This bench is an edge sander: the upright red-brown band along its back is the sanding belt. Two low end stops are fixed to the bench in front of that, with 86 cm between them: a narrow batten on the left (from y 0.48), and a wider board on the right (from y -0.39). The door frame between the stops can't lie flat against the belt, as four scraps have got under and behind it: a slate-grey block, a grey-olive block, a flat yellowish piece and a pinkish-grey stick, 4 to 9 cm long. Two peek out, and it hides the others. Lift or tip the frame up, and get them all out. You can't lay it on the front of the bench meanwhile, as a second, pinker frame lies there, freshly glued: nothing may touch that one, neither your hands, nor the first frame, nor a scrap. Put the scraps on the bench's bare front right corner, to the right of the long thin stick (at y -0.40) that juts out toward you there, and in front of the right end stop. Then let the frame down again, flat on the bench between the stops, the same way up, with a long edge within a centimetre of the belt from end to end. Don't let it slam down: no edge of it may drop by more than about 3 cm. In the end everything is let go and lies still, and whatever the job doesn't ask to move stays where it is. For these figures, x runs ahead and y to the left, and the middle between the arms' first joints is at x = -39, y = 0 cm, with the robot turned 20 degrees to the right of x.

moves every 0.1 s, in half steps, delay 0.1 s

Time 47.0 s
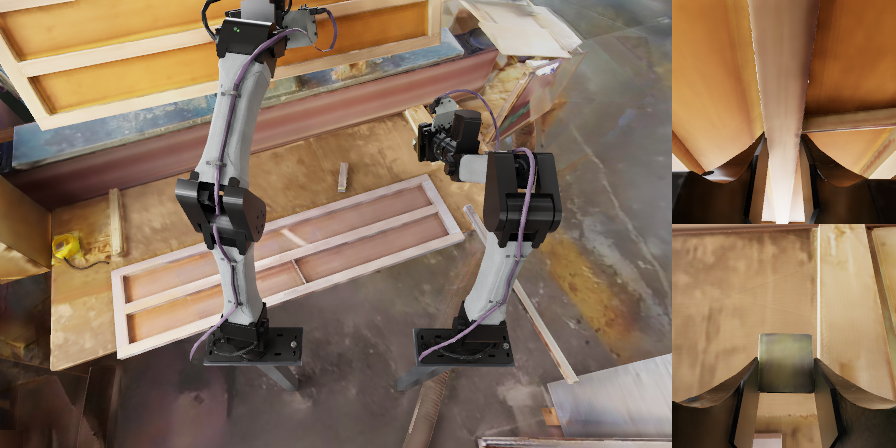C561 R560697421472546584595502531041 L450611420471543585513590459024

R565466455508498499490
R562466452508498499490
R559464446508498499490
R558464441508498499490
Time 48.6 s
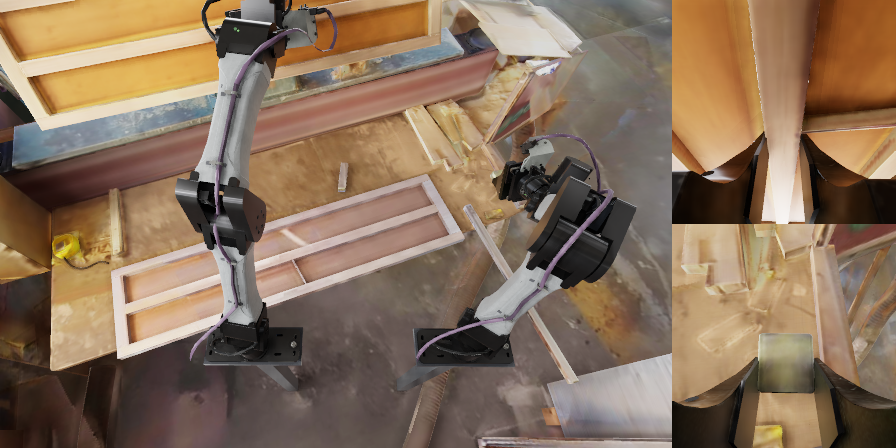C561 R607696391482542589598499521041 L450611420471543585513590459024

R475552479497492506490
R477550483497492506490
R478538486499494504490
R480528488500494502490
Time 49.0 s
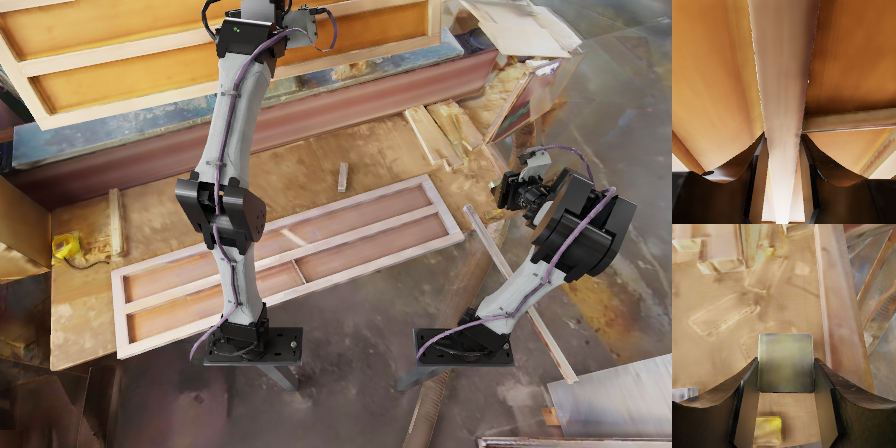C561 R608704390480543588598500522041 L450611420471543585513590459024

R480520488500494502490
R480520488499494504490
R478524486499496504490
R476528485497496506490
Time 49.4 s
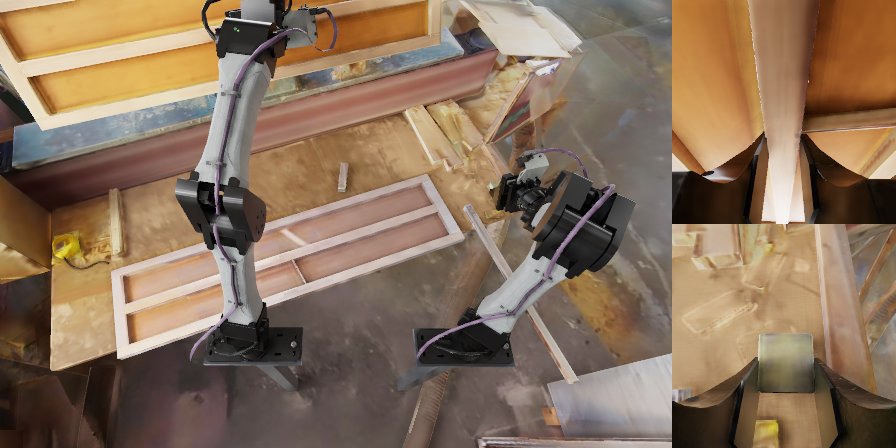C561 R608706390480542589597499523041 L450611420471543585513590459024

R477530483497496506490
R480522486497496506490
R481516484497496506490
R478512486497496506490
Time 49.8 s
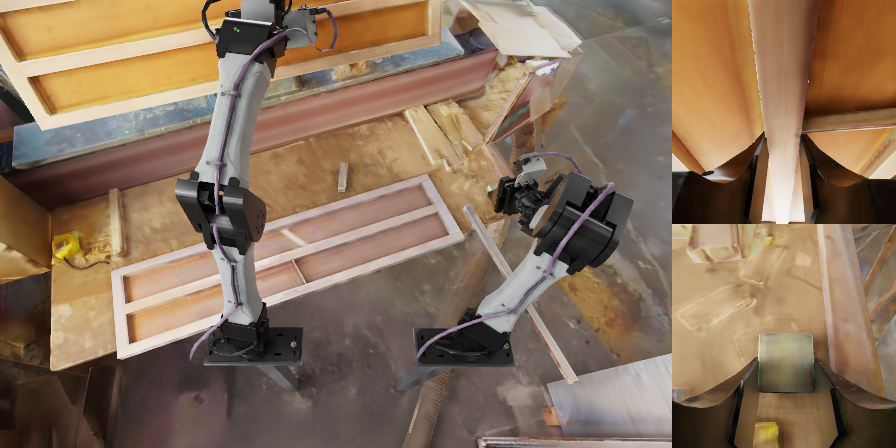C561 R608708390480542589597499523041 L450611420471543585513590459024

R478512486497496506490
R477512483497496506490
R479512484495496507490
R480510486495496505490
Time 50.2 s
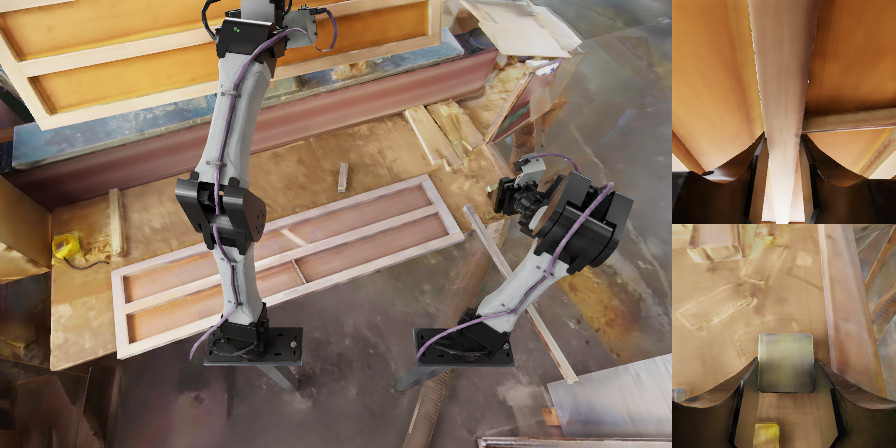C561 R607708389480542589597499523041 L450611420471543585513590459024

R487504492
R491504492
R493502495
R496500497
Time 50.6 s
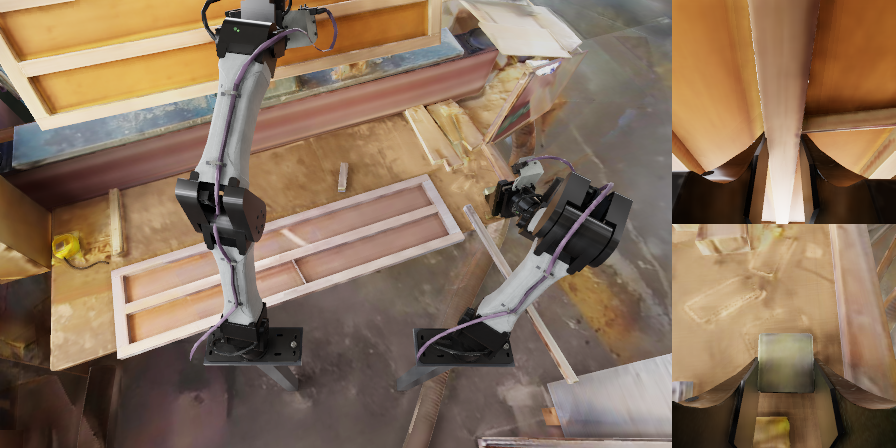C561 R606709388478542588597501524041 L450611420471543585513590459024

R496500497
hold
hold
hold
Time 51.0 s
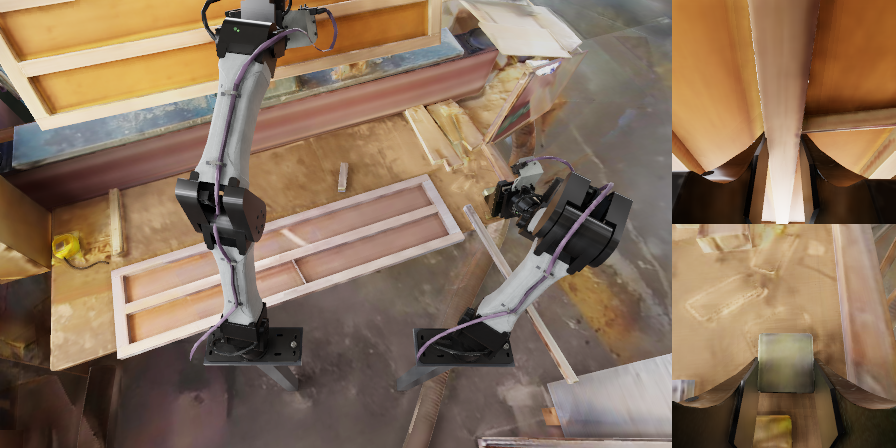C561 R605710388478543588597501524041 L450611420471543585513590459024

R500496500
R500494502
R502494502
R502494502
R500494502
R500494502
R502494502
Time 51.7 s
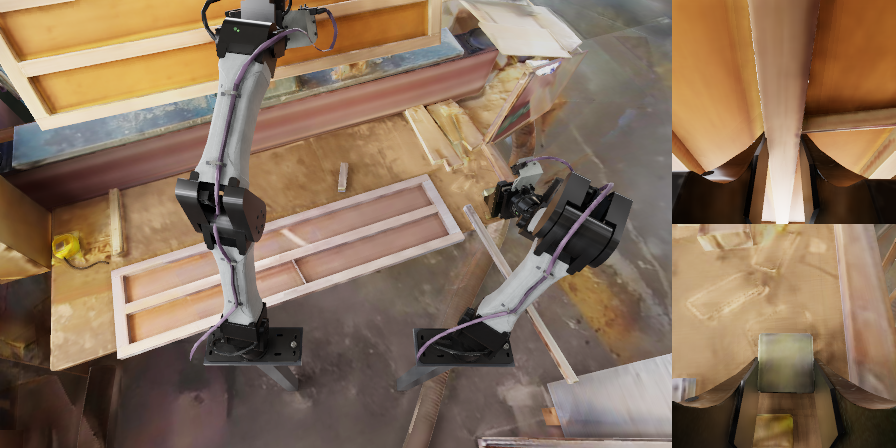C561 R605710388478543587597502524041 L450611420471543585513590459024

hold
hold
hold
R500500502502500500514
R500500500500500500513
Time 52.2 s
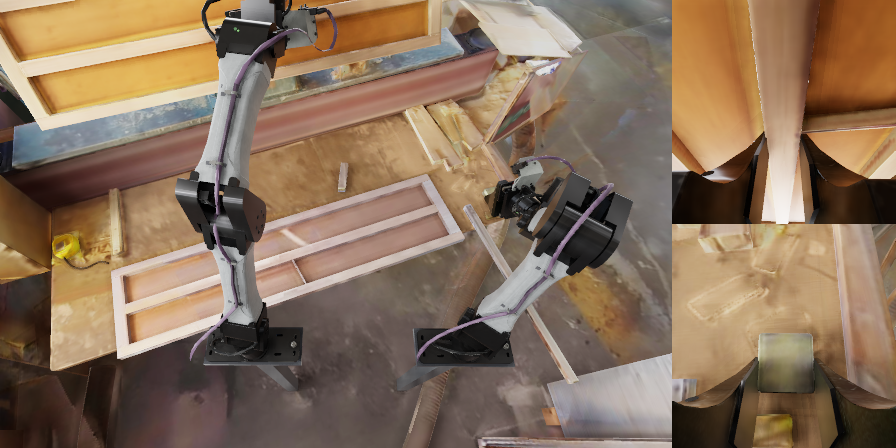C561 R605709388478543588597501524041 L450611420471543585513590459024

R500500500500500500512
hold
hold
hold
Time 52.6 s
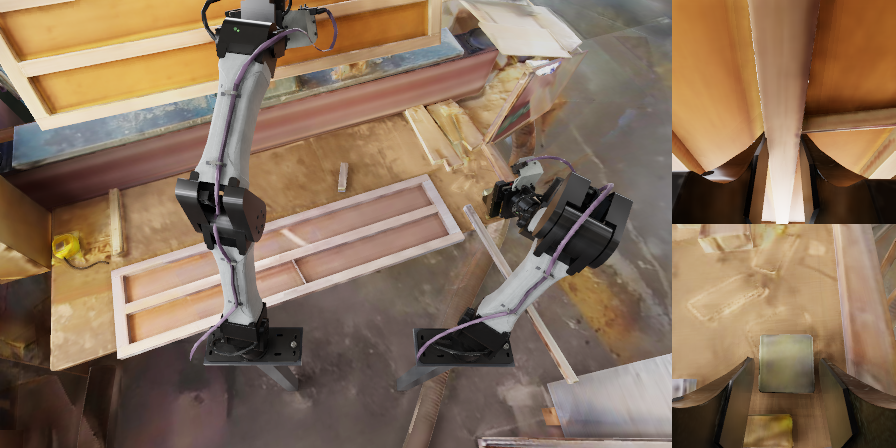C561 R605709388478543588597501524053 L450611420471543585513590459024

R500486500
R500472500
R497436504
R493410507
R471418523500498502500
R454440538498496502500
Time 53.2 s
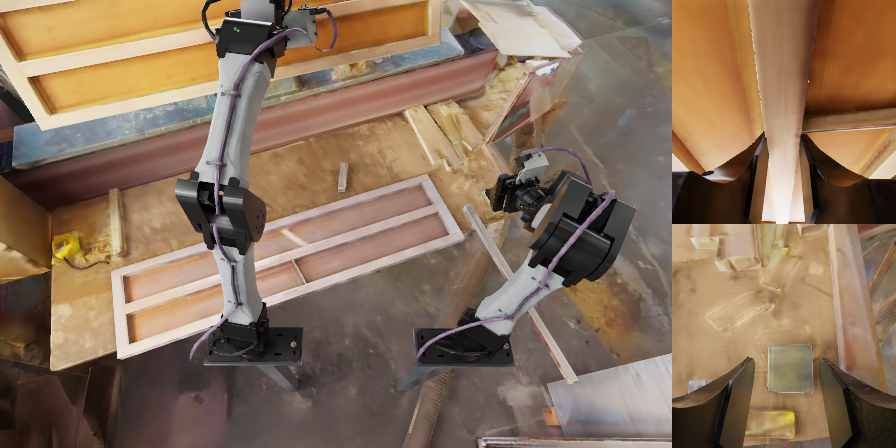C561 R604696389477540589597498526053 L450611420471543585513590459024

R444476540491498504500
R443500542487502506500
R450500548489504504500
R453498554494506501500
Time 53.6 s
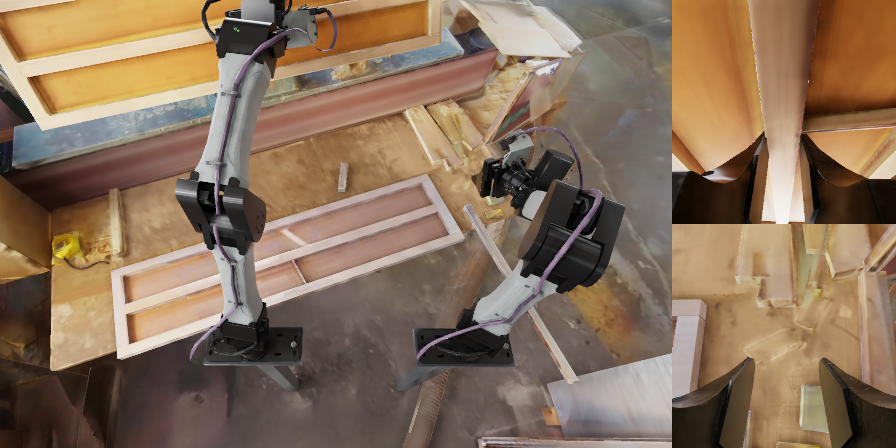C561 R590693395470542586594499534053 L450611420471543585513590459024

R453502558494506501500
R451510558494508501500
R454516561492508501500
R451520556492506501500
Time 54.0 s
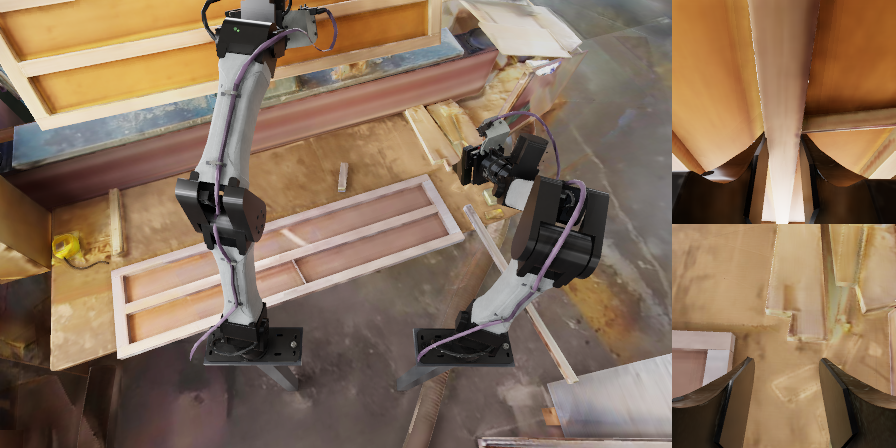C561 R578691402466543584592499538053 L450611420471543585513590459024

R449516556494506501500
R448516549494506501500
R442518540494504499500
R439518533494504499500
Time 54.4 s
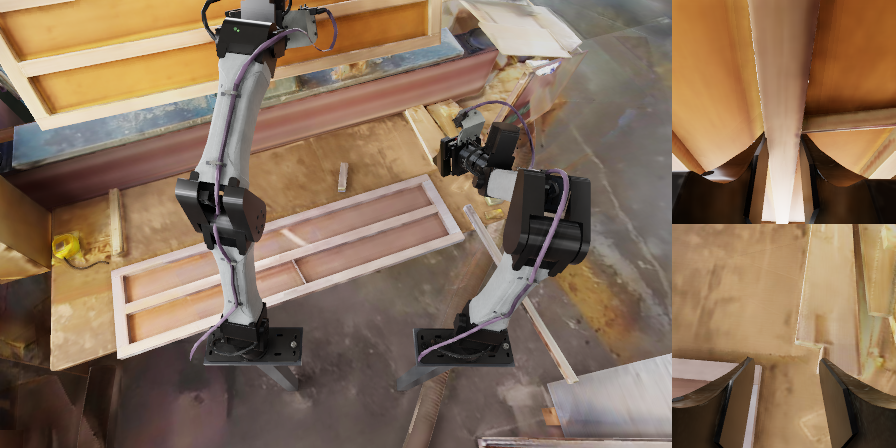C561 R566691408462544582591499542053 L450611420471543585513590459024

R438518529492504499500
R435518521492502499500
R435518512492502499500
R436522503492502499500
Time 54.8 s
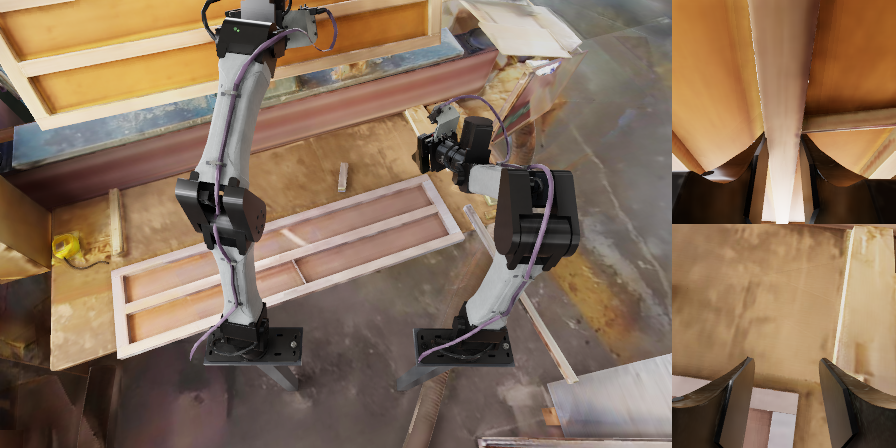C561 R552691409458545579588498548053 L450611420471543585513590459024

R436522496490502498500
R434520492490500498500
R437520488491500496500
R435516488492500497500
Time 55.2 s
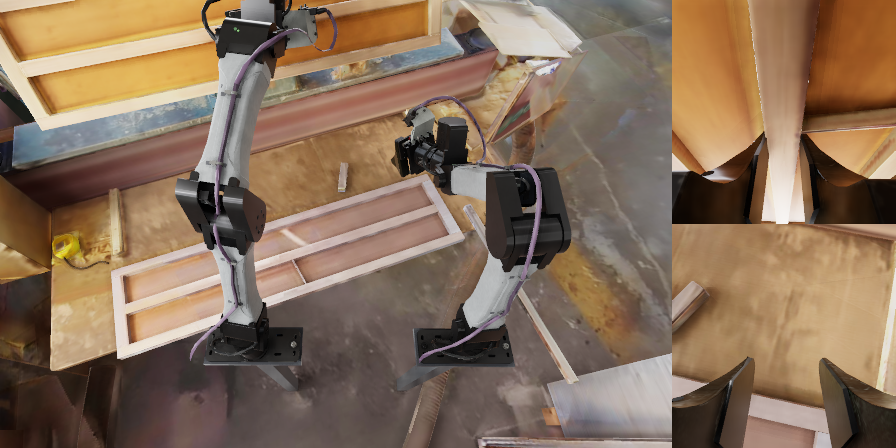C561 R538692406453547575584498554053 L450611420471543585513590459024

R433512488494500497500
R435510488494502497500
R433508488494502497500
R435506490494502497500
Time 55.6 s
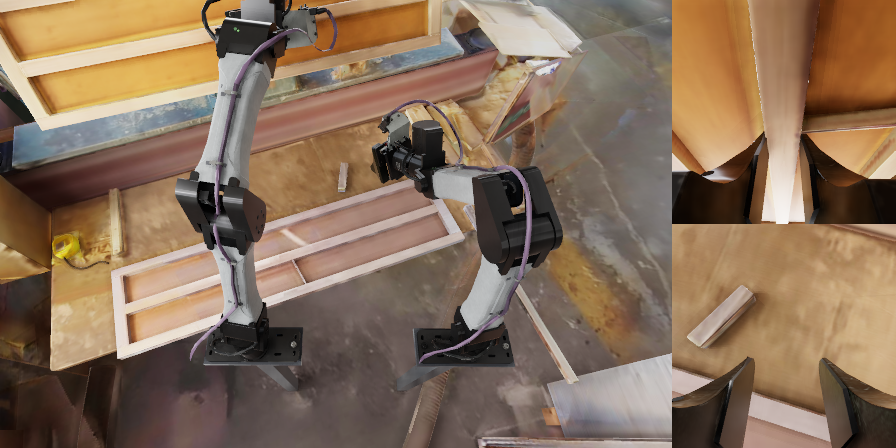C561 R524693401448549570579498561053 L450611420471543585513590459024

R434504492494502497500
R431500497496500497500
R429500499496500497500
R431504499496502497500
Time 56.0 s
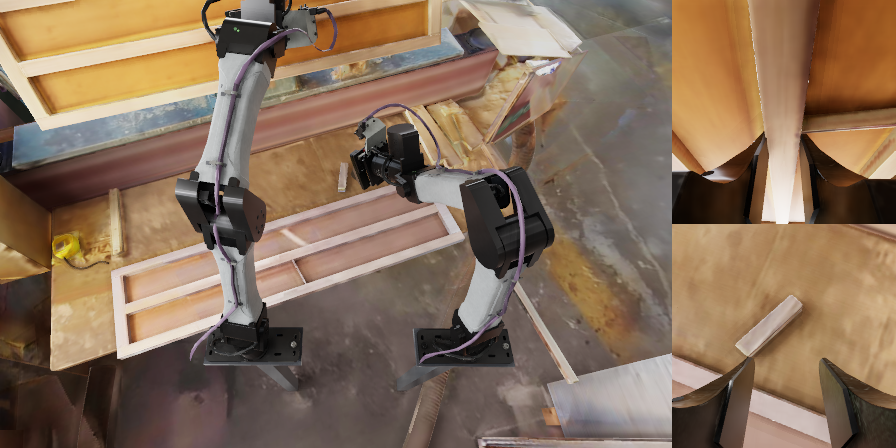C561 R512692397444551566575498566053 L450611420471543585513590459024

R429516497494502497505
R429524497491502496505
R429528497491502494500
R429524497491500494500
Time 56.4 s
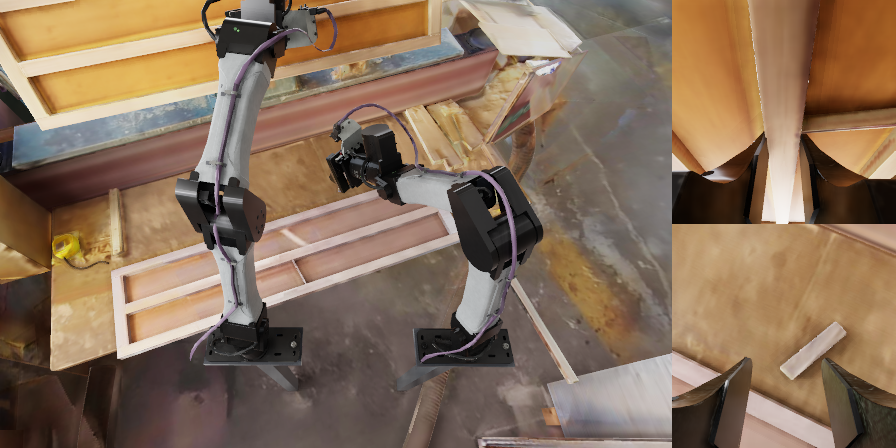C561 R496691393439551561570498571057 L450611420471543585513590459024

R428522495493500495500
R430524495493500495500
R428528495493502495500
R425528496491502492500
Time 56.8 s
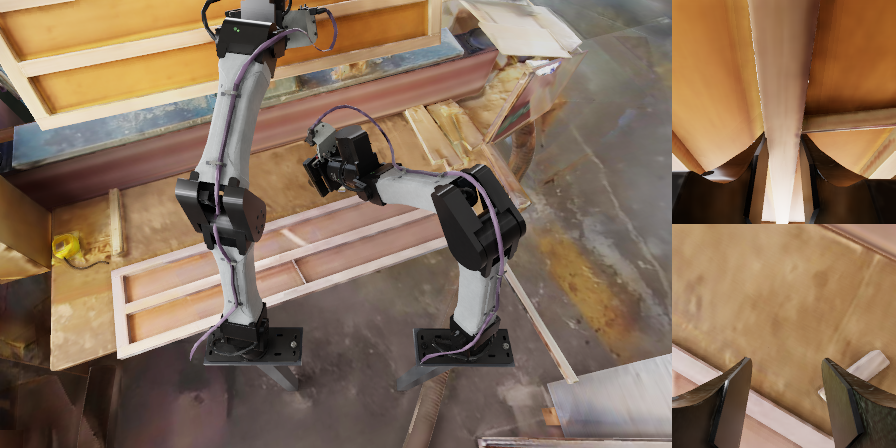C561 R483690389435552556564498576057 L450611420471543585513590459024

R425528496491502492500
R425526496493500493500
R428530495491500492500
R428534493491500492500
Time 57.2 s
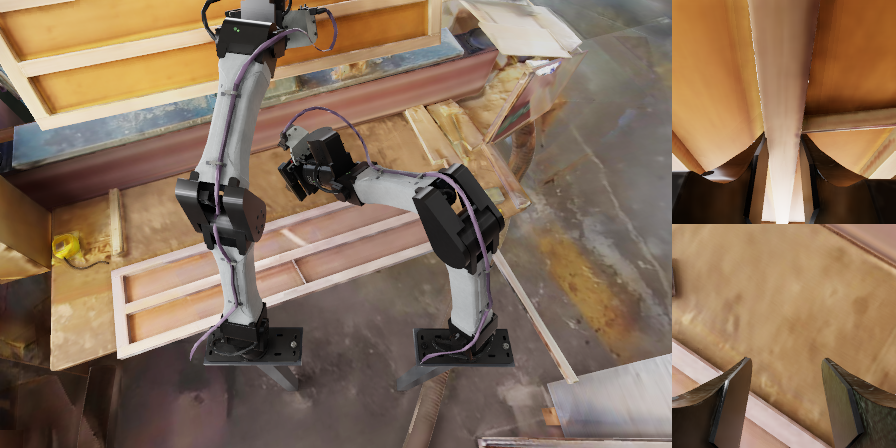C561 R469690385432553551559498581057 L450611420471543585513590459024

R426534492491500492500
R424536492491500492500
R426534492491500492500
R426536492492500490500
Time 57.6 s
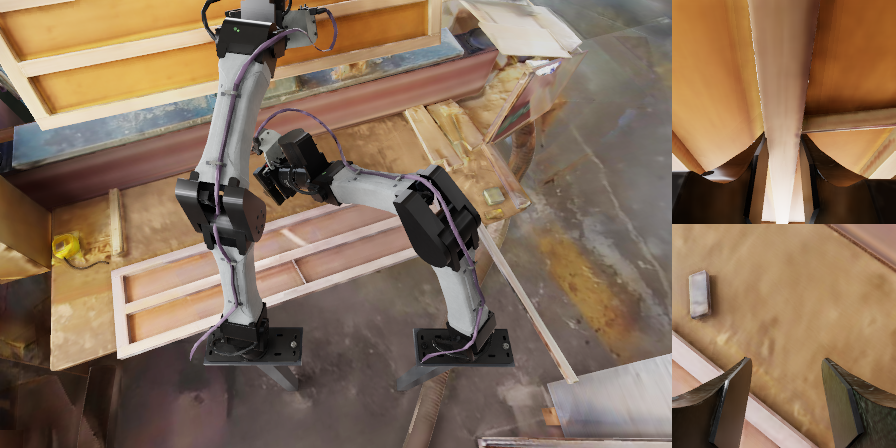C561 R456690382430555546554499584057 L450611420471543585513590459024

R427538490492500490500
R427540490492500490500
R427546490492500488500
R427550490492500488500
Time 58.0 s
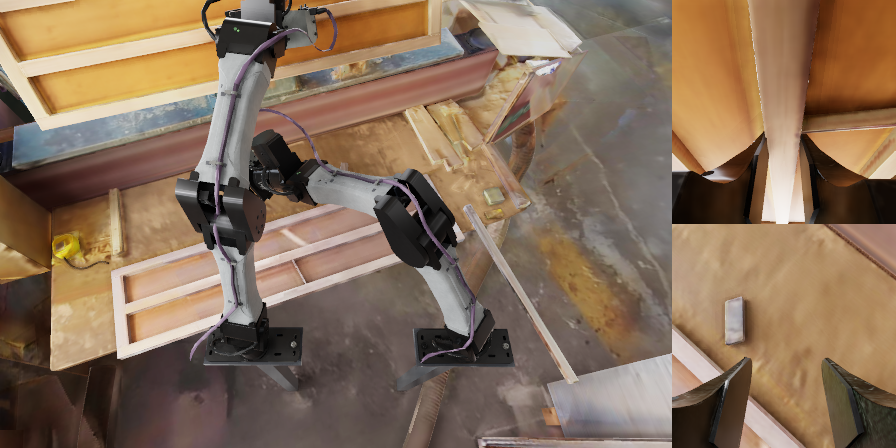C561 R441689378427555539547499588057 L450611420471543585513590459024

R430552491492500488500
R460554497492504488500
R472564499492506488505
R477572504494508489505
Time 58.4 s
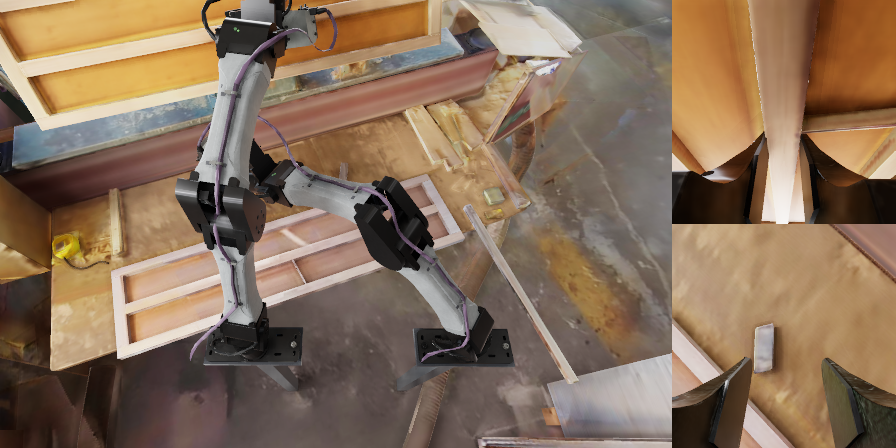C561 R431689375426557535543500590058 L450611420471543585513590459024

R470572507496508491500
R473572503496508491500
R477566502495508493500
R482556507497510493500
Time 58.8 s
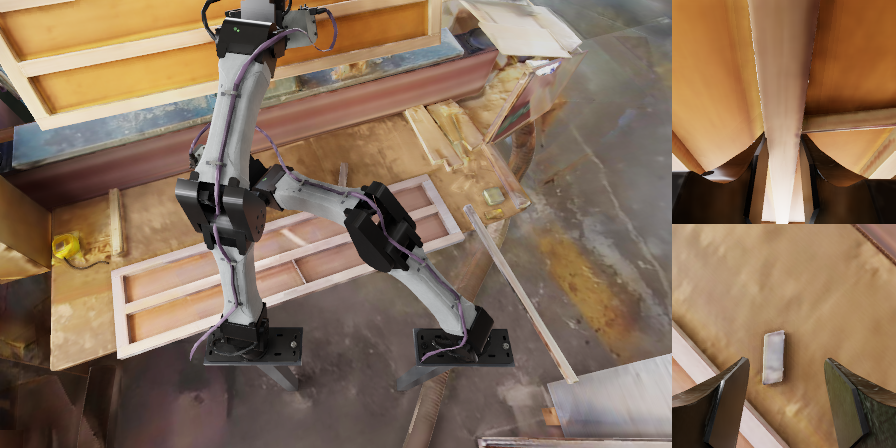C561 R426695373426559533541500591061 L450611420471543585513590459024

R488552512497510495500
R489552514497512495500
R492558513497512493500
R492560513497510493500
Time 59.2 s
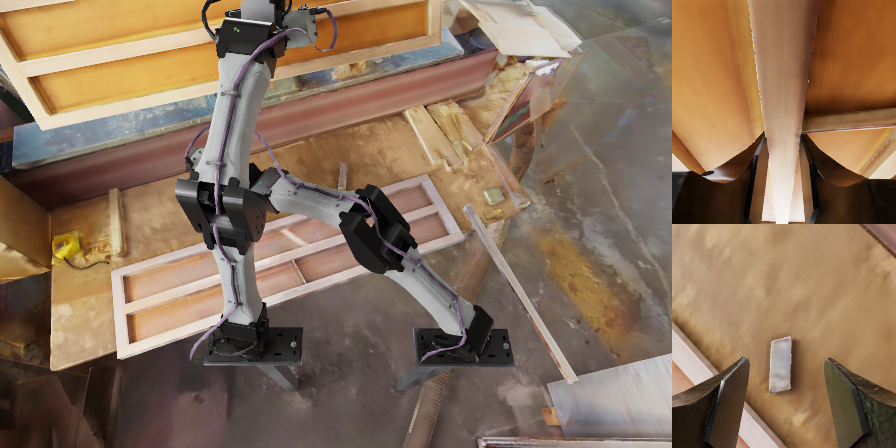C561 R423696373426558533541500591061 L450611420471543585513590459024

R492558511497510493500
R496554511497510493500
R500548512497510493500
R502544513499510496500
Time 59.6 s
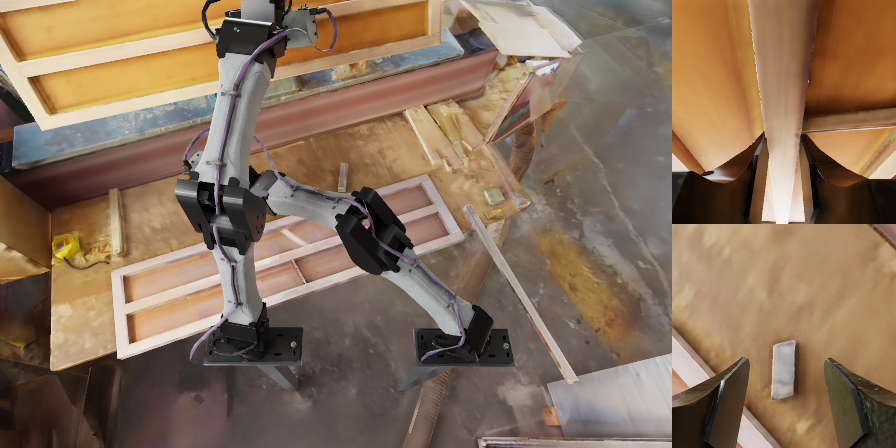C561 R422698372426559533541500591061 L450611420471543585513590459024

R501542514499510496500
R502544513499510496500
R501542514499510496500
R500538512499510496500
R498524510500506498500
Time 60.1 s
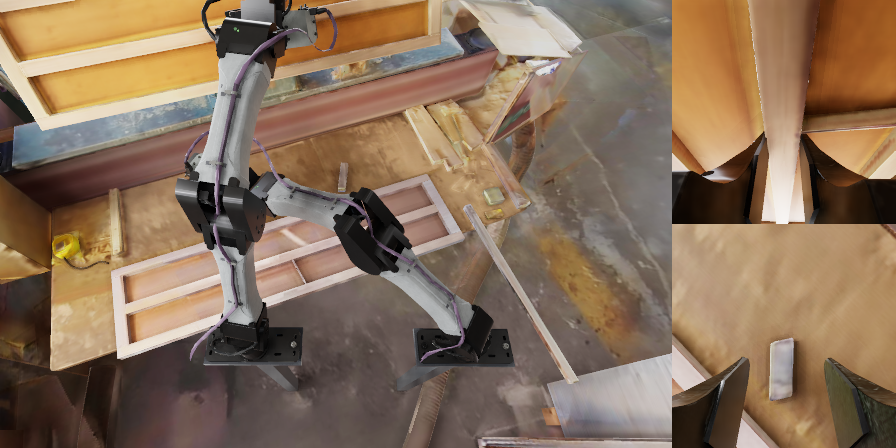C561 R423703373429561534544500590061 L450611420471543585513590459024

R497504508
R495486505
R493484503
R496488501
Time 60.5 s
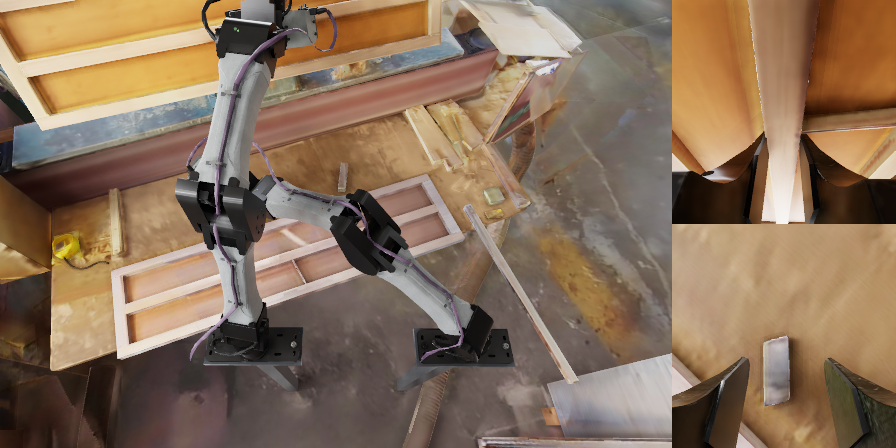C561 R423705374430562536545500589061 L450611420471543585513590459024

R496492499
R498492500
R498492500
R498492500
R498494500
R498494500
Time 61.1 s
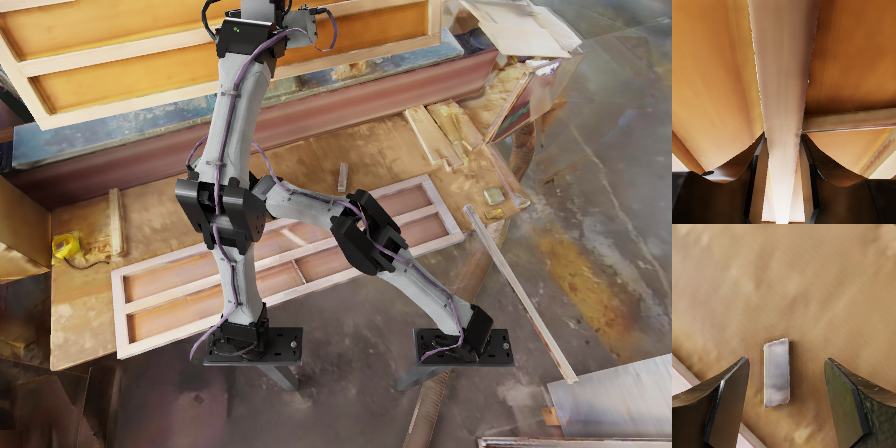C561 R423704374430561536545500589061 L450611420471543585513590459024

R500496500
R500496500
R500496498
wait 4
R500504500
R500512500
R498520498
R498528498
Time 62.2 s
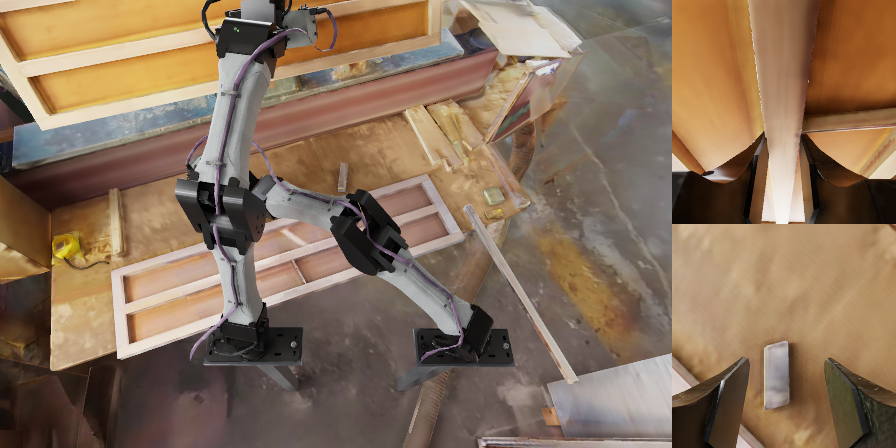C561 R422704374429560536545500589061 L450611420471543585513590459024

R499536496
R500540498
R502544498
R505552497497500495500
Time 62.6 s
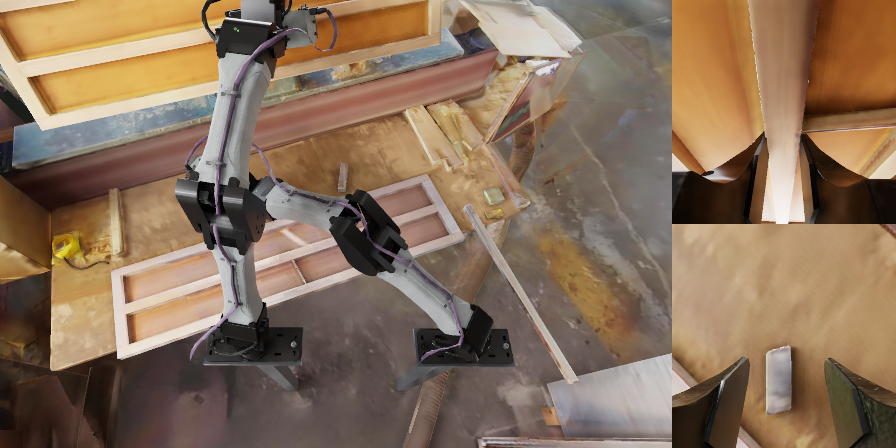C561 R421703374427558537545500589061 L450611420471543585513590459024

R505560497495500493500
R507560495495500493500
R507558497495500493500
R507556497495500493500
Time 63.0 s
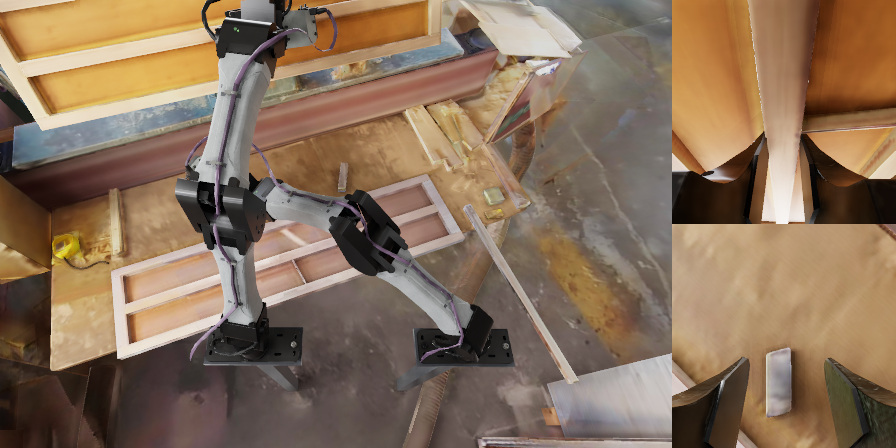C561 R421704374427558537545499589061 L450611420471543585513590459024

R507558495496500491500
R509558496496500491500
R509558496494500491500
R509552496496500491500
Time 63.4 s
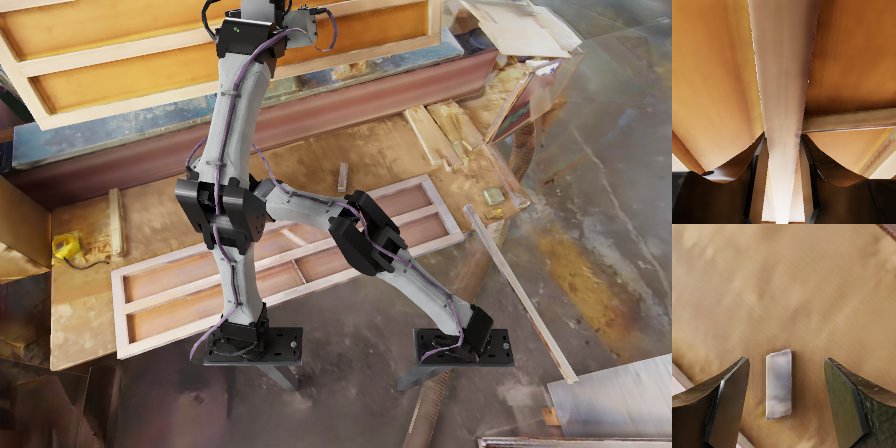C561 R421705374427558537545499589061 L450611420471543585513590459024

R507536497495500493500
R504512499
hold
R502496500
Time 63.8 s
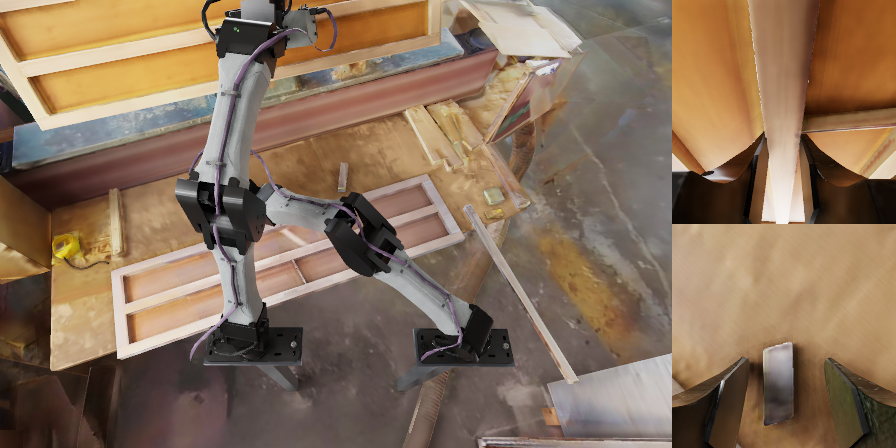C561 R421711374429561536545500589061 L450611420471543585513590459024

R502496500
R502496500
R502496500
R502496500
R502496500
R502496500
R502496500
R500496500
hold
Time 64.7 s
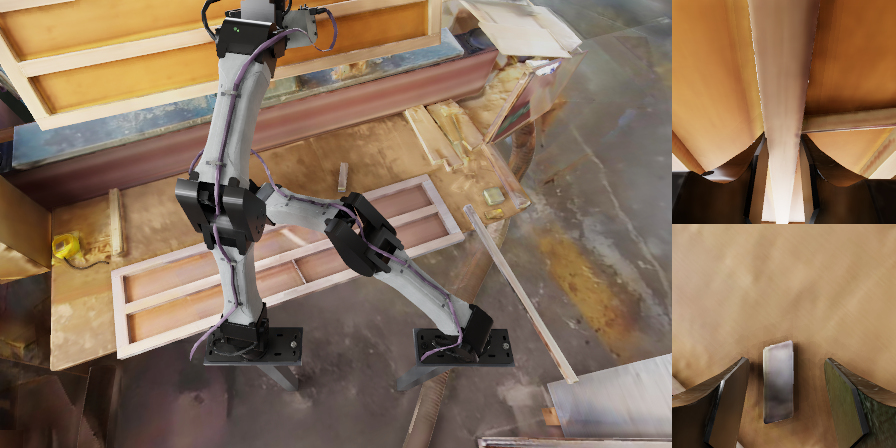C561 R422711374430562535545500589061 L450611420471543585513590459024

hold
R500496502
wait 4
R500496502502500502460
R500496502502500502460
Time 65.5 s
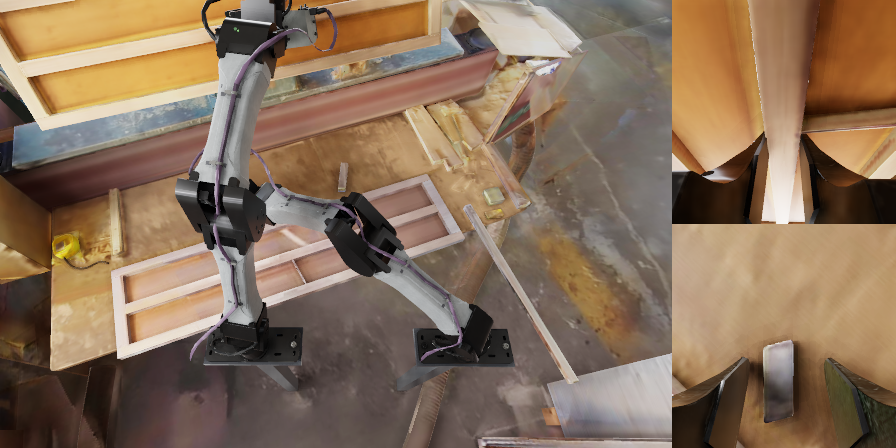C561 R422711374430562535545500589054 L450611420471543585513590459024

R500496502502500502460
R500496502502500502478
R500496502502500502478
R500498502502500502478
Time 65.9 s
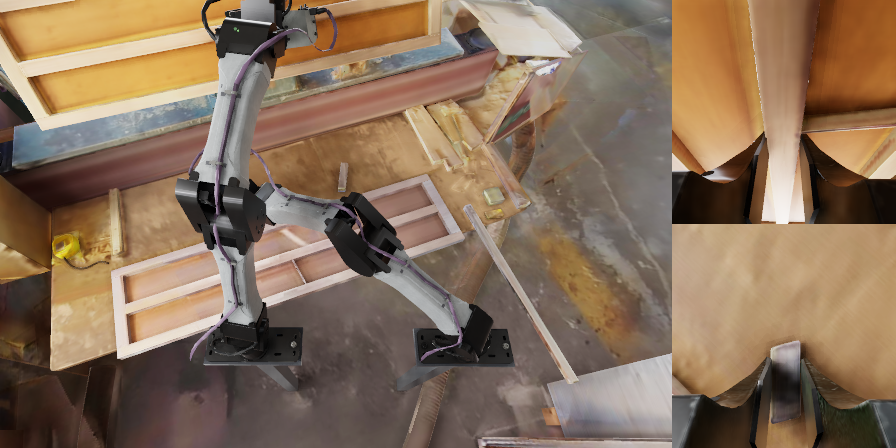C561 R422711374430562535545500589023 L450611420471543585513590459024

R500488510
R499478518
R510448534
R519416550
R553402556
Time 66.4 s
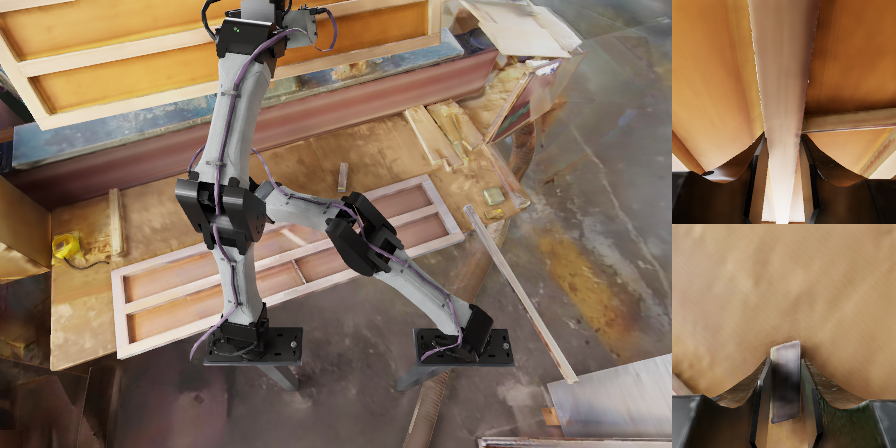C561 R422707376429561536545501589023 L450611420471543585513590459024

R582398552500500498490
R599422537499502496490
R593424525502504500490
R582432517506504503490
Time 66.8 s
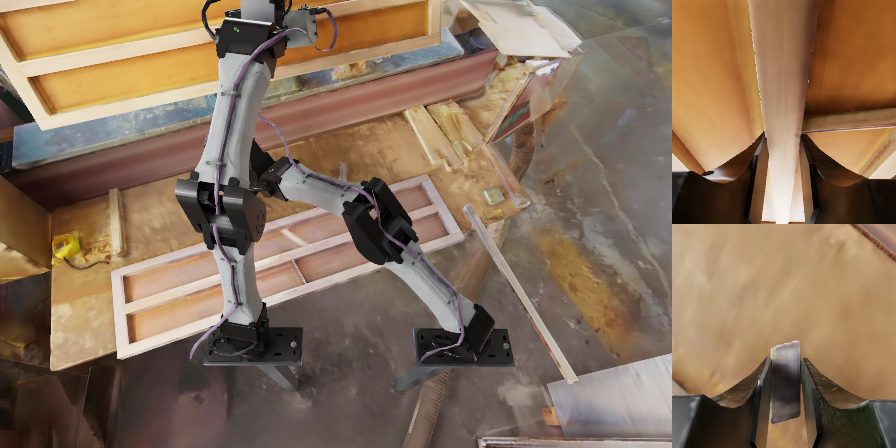C561 R434700384432563537549501587023 L450611420471543585513590459024

R574444520507504505490
R570448527509506508490
R571448535510506510490
R572444540512508512490
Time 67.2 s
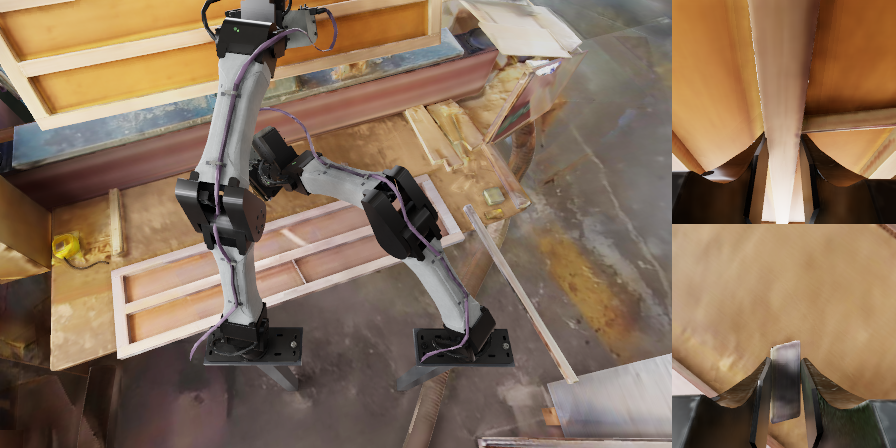C561 R451700386437567539555502584023 L450611420471543585513590459024

R572440540514508513490
R568438537516508513490
R568438537516508513490
R568440537516506511490
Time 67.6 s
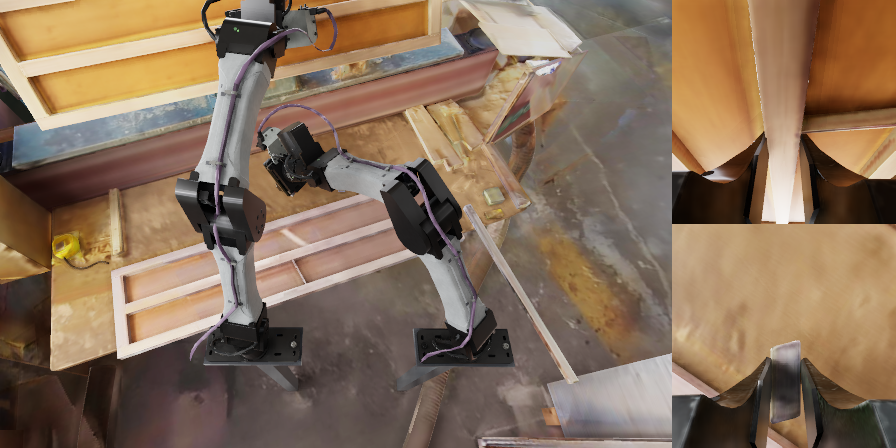C561 R465699390440567544561502579023 L450611420471543585513590459024

R568444539514506511490
R572446538515508509490
R573450536513508508490
R573452534513506508490
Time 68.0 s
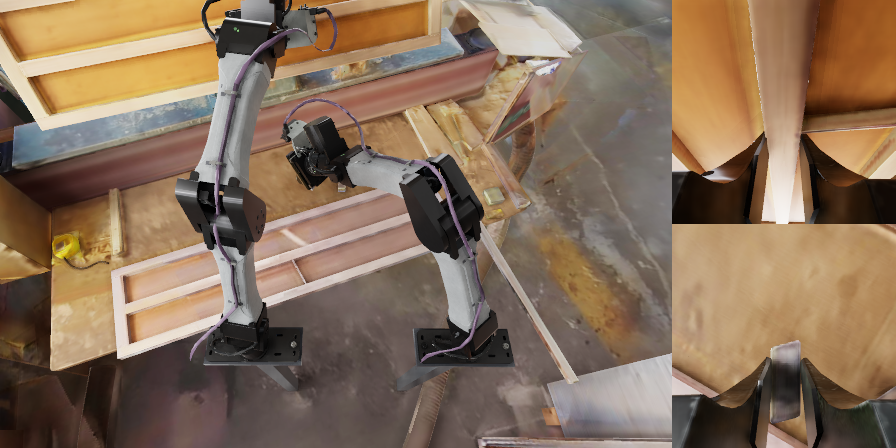C561 R479698395443566549567502574023 L450611420471543585513590459024

R573450534513506508490
R575452534515506507490
R573454532515506507490
R573454532513506506490
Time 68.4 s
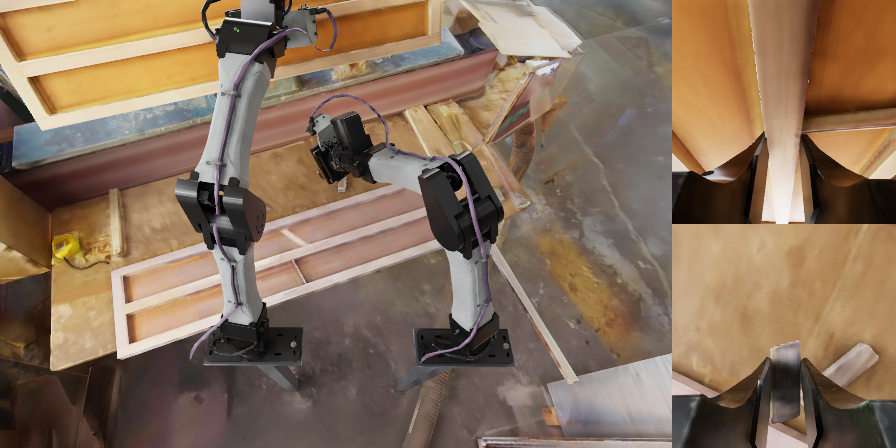C561 R493698399447566553572502569023 L450611420471543585513590459024

R573456534513506506490
R573456534513506506490
R575458532513506505490
R576458530513506505490
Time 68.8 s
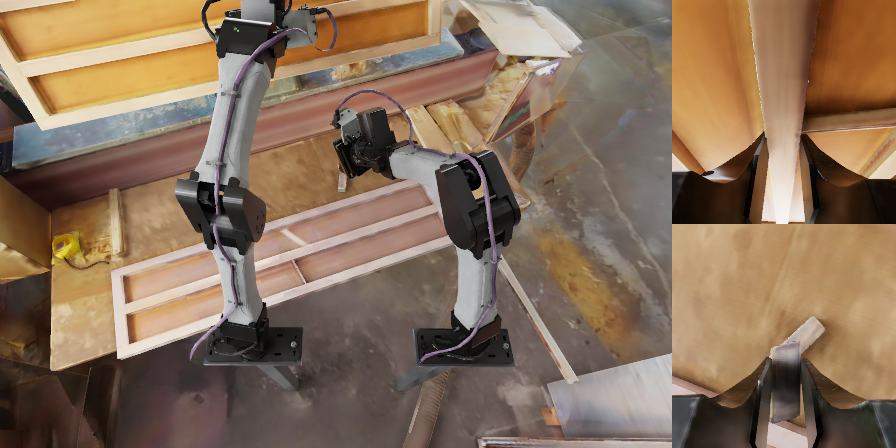C561 R505697403450565557577503564023 L450611420471543585513590459024

R574458530513506505490
R576458530513506505490
R576460530514504503490
R576462530514504503490
